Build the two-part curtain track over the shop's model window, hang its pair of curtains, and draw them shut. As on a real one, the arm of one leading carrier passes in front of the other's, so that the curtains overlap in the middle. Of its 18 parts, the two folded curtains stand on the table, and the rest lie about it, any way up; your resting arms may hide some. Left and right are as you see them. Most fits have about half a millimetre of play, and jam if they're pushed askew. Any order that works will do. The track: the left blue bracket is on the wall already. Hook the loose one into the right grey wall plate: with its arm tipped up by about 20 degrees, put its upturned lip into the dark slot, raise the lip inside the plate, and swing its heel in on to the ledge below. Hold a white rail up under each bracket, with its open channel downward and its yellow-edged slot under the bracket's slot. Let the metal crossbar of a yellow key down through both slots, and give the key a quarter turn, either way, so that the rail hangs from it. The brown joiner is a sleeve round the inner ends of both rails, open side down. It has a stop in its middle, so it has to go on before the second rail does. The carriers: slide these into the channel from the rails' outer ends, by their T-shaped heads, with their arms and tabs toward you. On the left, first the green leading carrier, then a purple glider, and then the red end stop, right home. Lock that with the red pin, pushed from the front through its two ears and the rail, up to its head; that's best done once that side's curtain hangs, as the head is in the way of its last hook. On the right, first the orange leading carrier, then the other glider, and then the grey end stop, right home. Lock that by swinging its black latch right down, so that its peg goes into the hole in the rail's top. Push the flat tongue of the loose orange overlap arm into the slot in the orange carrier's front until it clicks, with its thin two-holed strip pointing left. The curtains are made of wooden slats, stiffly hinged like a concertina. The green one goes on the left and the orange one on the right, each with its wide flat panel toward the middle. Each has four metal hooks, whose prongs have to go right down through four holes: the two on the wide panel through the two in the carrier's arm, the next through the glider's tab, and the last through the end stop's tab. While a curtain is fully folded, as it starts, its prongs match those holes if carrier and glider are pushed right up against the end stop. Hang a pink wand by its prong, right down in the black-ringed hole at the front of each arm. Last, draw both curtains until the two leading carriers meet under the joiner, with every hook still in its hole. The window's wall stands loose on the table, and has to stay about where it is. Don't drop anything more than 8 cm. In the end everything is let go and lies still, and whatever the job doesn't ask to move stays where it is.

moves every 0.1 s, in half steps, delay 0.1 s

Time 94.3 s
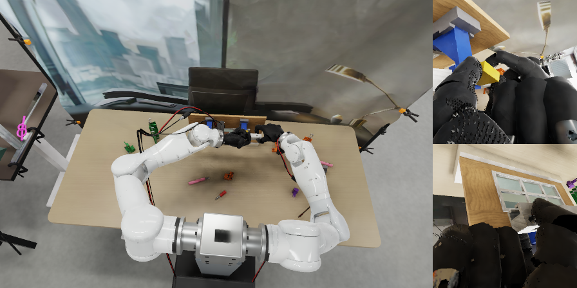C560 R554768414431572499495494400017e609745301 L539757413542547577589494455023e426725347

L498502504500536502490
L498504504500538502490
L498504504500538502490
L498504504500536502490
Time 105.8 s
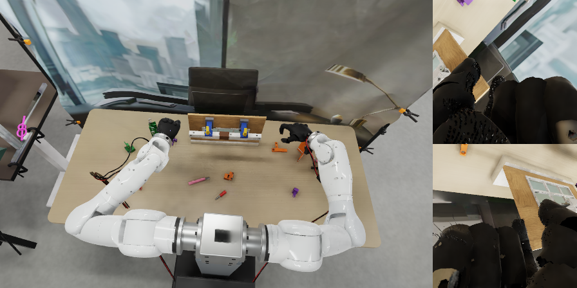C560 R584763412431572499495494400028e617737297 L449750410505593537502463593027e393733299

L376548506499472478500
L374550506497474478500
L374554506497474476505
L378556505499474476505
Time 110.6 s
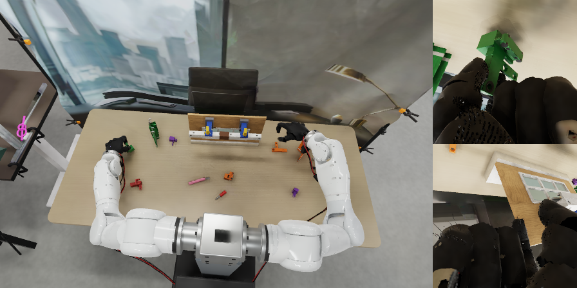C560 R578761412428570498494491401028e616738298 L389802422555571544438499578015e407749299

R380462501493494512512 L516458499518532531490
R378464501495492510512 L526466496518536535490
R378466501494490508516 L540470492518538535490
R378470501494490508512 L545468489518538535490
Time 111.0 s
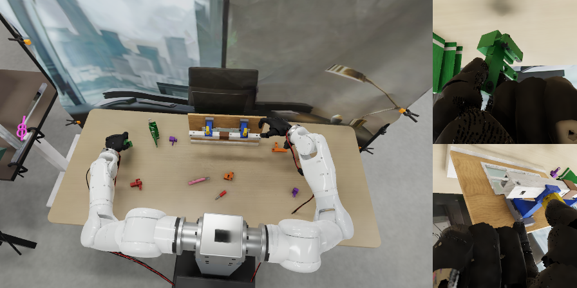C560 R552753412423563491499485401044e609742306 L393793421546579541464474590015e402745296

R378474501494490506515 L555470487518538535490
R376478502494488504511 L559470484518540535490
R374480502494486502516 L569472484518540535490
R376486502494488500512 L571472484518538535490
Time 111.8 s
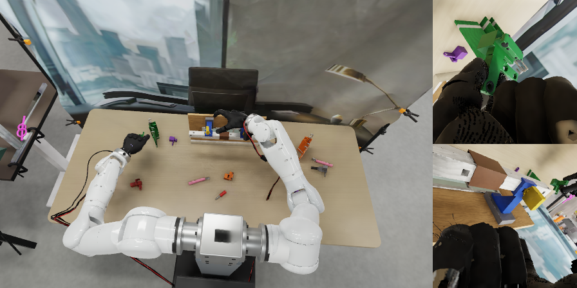C560 R507748414424561476513478403082e588743325 L417784415524587543529452583015e394736292

R376508502499488490507 L587476481518540533490
R376512500501488488500 L585474483518538533490
R390514499503490488500 L583474485518538533490
R402514498503490490500 L583472485520540533490
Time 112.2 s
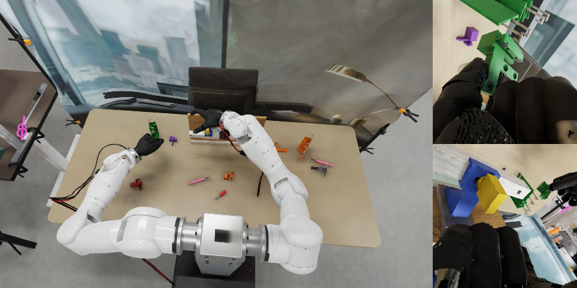C560 R483750414431566470518477405091e574740334 L433781411514587548562455564015e392731293

R430512500502494492500 L579474487520540533490
R452510499502496494500 L577476487518538533490
R478504499 L572480492518538533490
R492502498 L570480492518540535490
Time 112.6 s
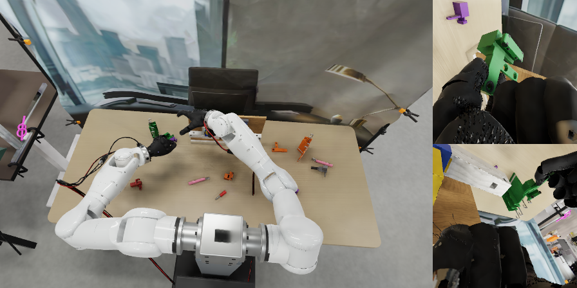C560 R471752414436570469521477405091e565737338 L448777408506582556586468538015e391729297

L560482496518538533490
L556482497518538533490
L544488499516534529490
L536486502514532525490
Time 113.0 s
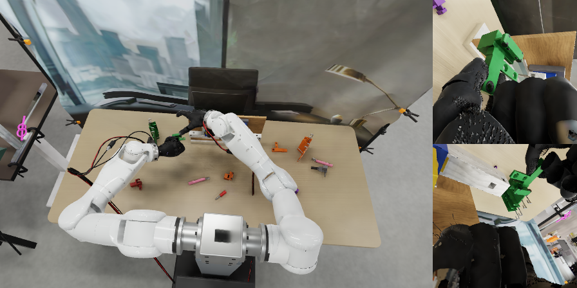C560 R470753414436570469521477405091e564737338 L458776407502576565599489510015e392728303

L522490505509522517490
L514492505507514512490
L508496502504506506490
L506496500
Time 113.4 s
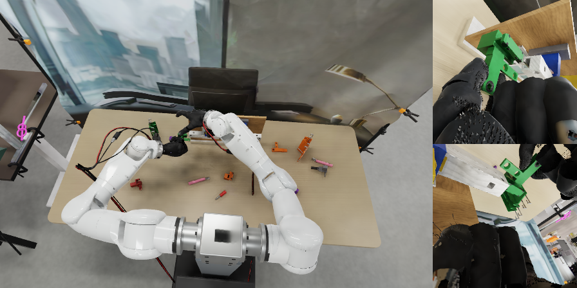C560 R470753414436570469521477405091e564737338 L462775408502571570600501496015e393728307

L504496500
L504496500
L504496500
hold
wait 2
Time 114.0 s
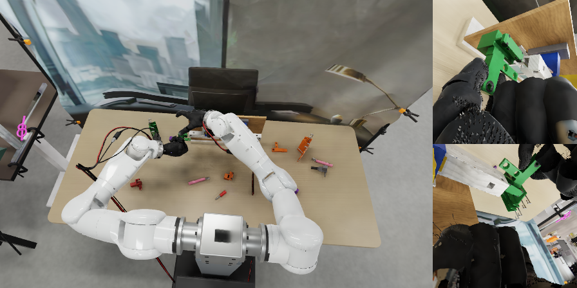C560 R470753414436570469521477405091e564737338 L462774408502571570600501496015e393728308

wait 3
L506500498500496502490
L510498497502492506490
L512498495502492504490
L510500495
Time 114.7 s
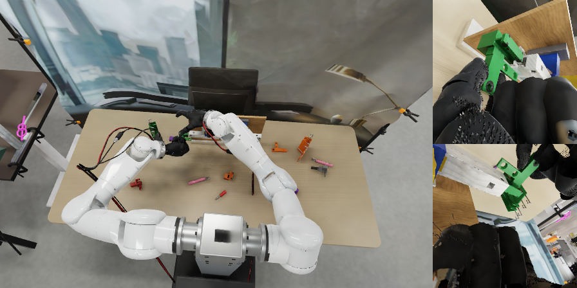C560 R470753414436570469521477405091e564737338 L464774407498570571600503499015e393728307

L506502498
L506502500
L506502500
L508502500
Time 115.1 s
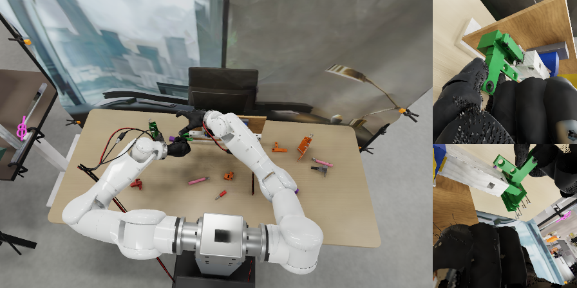C560 R470753414436570469521477405091e564737338 L465774407497570571600503501015e393728307

L508502500
L508502500
L506500500
L510500499
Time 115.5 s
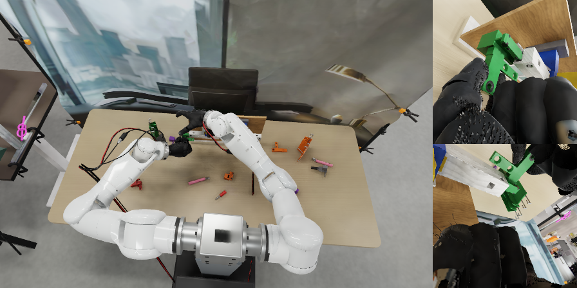C560 R470753414436570469521477405091e564737338 L467774407497571571600504501015e394729308

L514502501
L512500501
L510500499
L512500499
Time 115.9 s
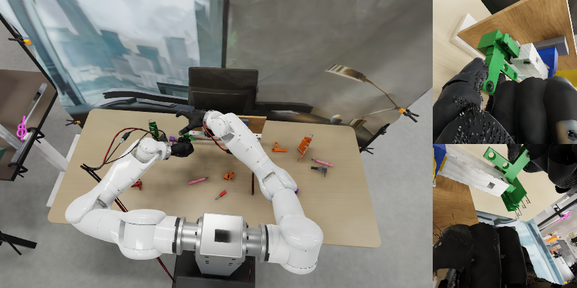C560 R470753414436570469521477405091e564737338 L469774407497571571600504501015e394730308

L512502499
L512502499
L514500499
L510500499
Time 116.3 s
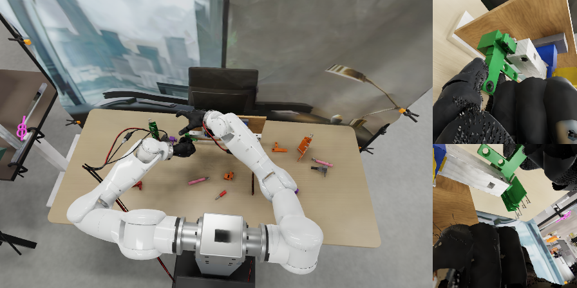C560 R470753414436570469521477405091e564737338 L472774407497570571600504501015e395731309

L512500499
L514502501
L512502501
L510500499
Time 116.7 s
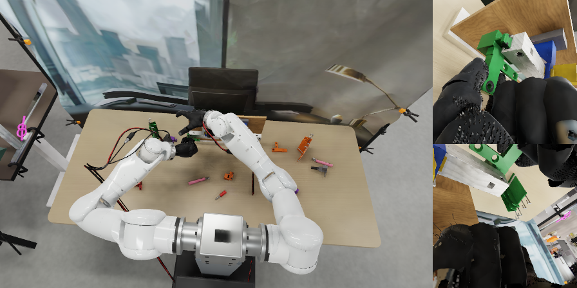C560 R470753414436570469521477405092e564737338 L474774407497570571600504501015e396732310

L512500499
L512502499
L508502500
L506500500
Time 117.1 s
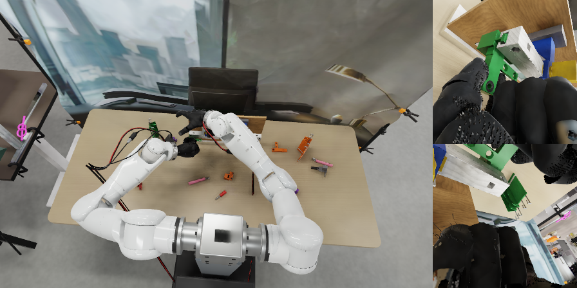C560 R470753414436570469521477405092e564737338 L476774407497570571600503501015e397733311

L506500500
L506500500
L504500500
hold
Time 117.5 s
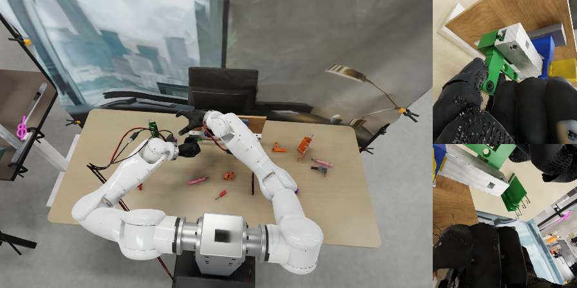C560 R470753414436570469521477405092e564737338 L477774407497571571600504501015e397733311

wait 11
L500500500500500500516
L500502500500500500516
L500502500500500500512
hold
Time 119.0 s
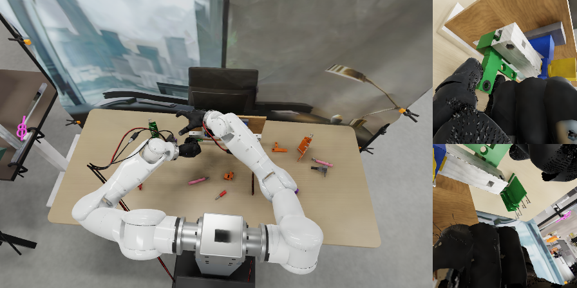C560 R470753414436570469521477405092e564737338 L477774407497570571600504501024e397733311

hold
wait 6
L501484486
L500470472
L496464440498490498500
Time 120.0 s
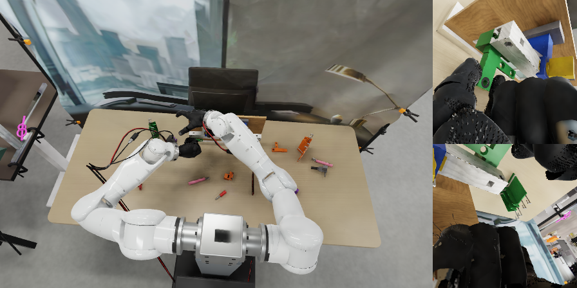C560 R470753414436570469521477405092e564737338 L477773405497570571600503501025e396732309

L493466414494480494500
L486484403487468491500
L472500408485458489500
L462520438485456487505
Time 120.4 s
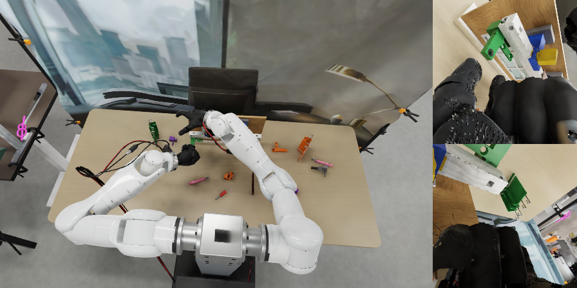C560 R470753414436570469521477405092e564737338 L473767388485576564597497526025e389726298

L456534467485454487505
L448548507483452487506
L446556531483452487500
L444562562485452487505
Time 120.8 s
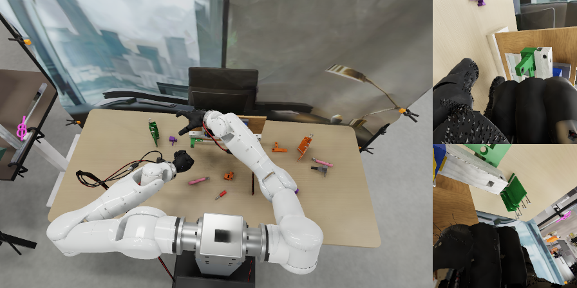C560 R470753414436570469521477405092e564737338 L464775387475583550584493554030e389725292

L447564577487456485500
L451562589487458487505
L456560595487458489500
L464556600489462489500
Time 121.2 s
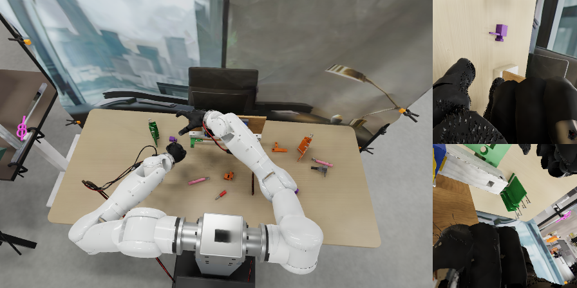C560 R470753414436570469521477405092e564737338 L453788402470590532561493579035e399741296

L468556602489464489500
L472554606489462489500
L479550608489462489500
L486540599489466489500
